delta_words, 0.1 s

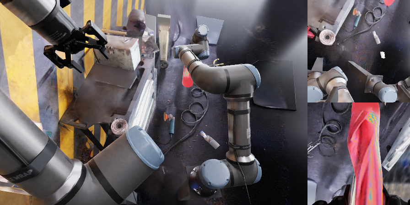R 270 831 1049, -4 88 48, -97 9 -23, 45. L -179 320 358, 32 94 13, 91 -34 25, 87. Camera 1850, -2 82 57, 100 2 0

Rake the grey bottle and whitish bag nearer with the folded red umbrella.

R right 112 down 76 away 20 tipaway 3 cw 8 close 39 L right 0
